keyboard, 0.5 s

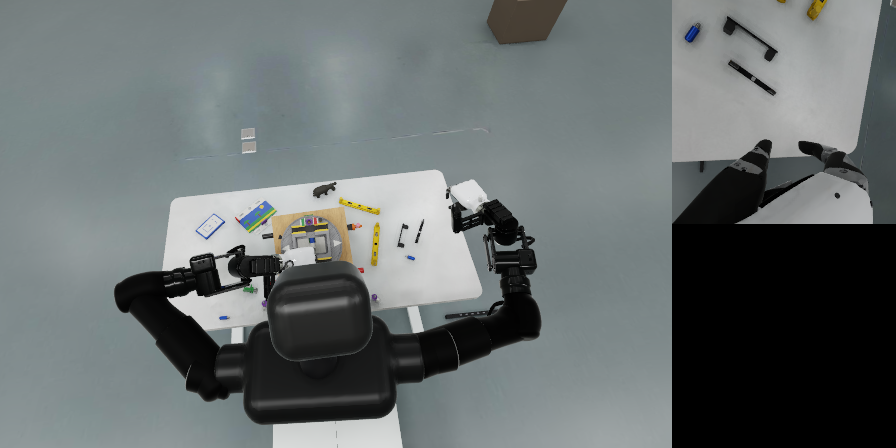R 362 977 627, -25 93 27, -22 -32 92, 25, tips -3 143 198, -3 171 212, -19 118 166, -41 123 160, -62 131 156. L -116 1020 402, -3 99 16, 99 0 16, 11, tips 13 124 200, 15 157 214, 27 115 170, 49 119 164, 70 124 158. Camera 1151, -1 87 49, 100 1 0

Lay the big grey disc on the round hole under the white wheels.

R> z5 L> a1 f6 w2 x11
